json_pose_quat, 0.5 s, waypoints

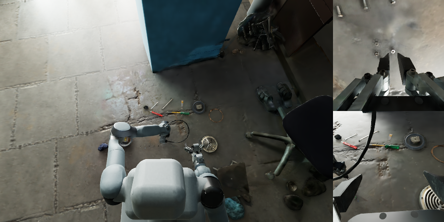R 296 -216 228, 80 11 -59, 14 -99 2, 101. L 368 0 22, 1 0 -100, 17 99 0, 14. Camera 77 -24 1554, 33 0 -94, 0 -100 0
{"right": {"position": [0.296, -0.216, 0.228], "rotation": [0.024, -0.888, -0.069, -0.454], "gripper": 0.101}, "left": {"position": [0.368, 0.000, 0.022], "rotation": [0.003, 0.085, 0.996, 0.001], "gripper": 0.014}}

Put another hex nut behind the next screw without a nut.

{"left": {"position": [0.367, 0.000, 0.010], "rotation": [0.003, 0.083, 0.997, 0.000]}}
